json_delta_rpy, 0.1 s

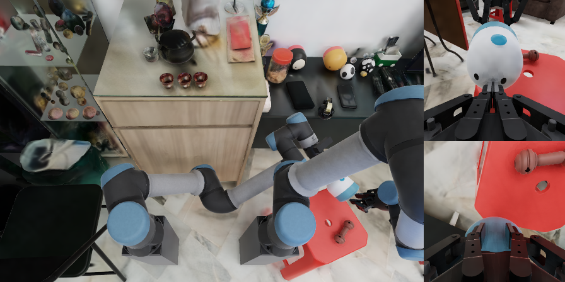R 148 -611 127, 33 28 -90, -61 79 2, 30. L 268 -520 114, -69 -54 -49, -63 78 2, 1. Camera -152 18 1104, 51 -2 -86, 0 -100 2

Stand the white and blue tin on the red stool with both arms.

{"right": {"position": {"x": -4.7, "y": 3.8, "z": -1.8}, "rotation": {"roll": 0.2, "pitch": -0.2, "yaw": -0.8}}, "left": {"position": {"x": -3.5, "y": 2.3, "z": -1.2}, "rotation": {"roll": 0.0, "pitch": 0.0, "yaw": -0.8}, "grip": 0.00}}
